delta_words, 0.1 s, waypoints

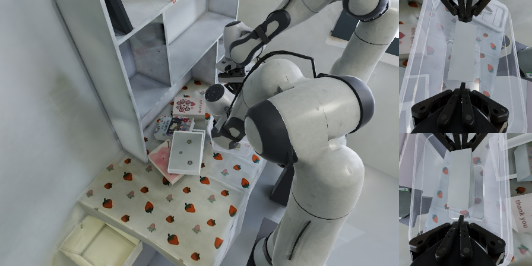R 185 863 851, 13 95 -27, -95 20 24, 0. L 144 878 679, 29 92 28, 95 -23 -22, 0. Camera 989, 0 80 60, 100 0 0

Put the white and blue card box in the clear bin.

R left 3 down 28 near 8 tipnear 2 close 1 L left 3 down 15 near 3 tipnear 1 cw 1 tipleft 2
